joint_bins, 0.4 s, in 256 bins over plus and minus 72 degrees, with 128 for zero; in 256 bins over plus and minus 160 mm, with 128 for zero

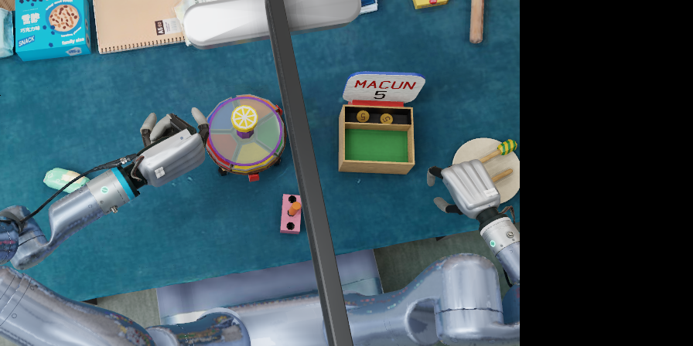R joints -13 -67 13 -95 -110 63 -7, 236 -350 94, 13 42 -90, 96 19 23, 25, tips -9 102 117, -23 121 145, -29 85 92, -45 83 82, -60 78 70. L joints -63 -40 14 -120 105 71 75, 375 130 334, 86 -1 -51, -1 -100 1, 59, tips -1 85 127, 15 133 146, 19 66 66, 34 65 59, 50 71 53. Camera -5 43 1221, 28 -4 -96, -15 -99 0

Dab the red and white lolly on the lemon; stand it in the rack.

126 131 133 136 130 125 100 62 128 128 128 128 128 128 128 128 128 128 128 128 128 128 128 128 128 128 128 128 128 128 174 128 128 128 128 128 128 128 128 128 128 128 128 128 128 128
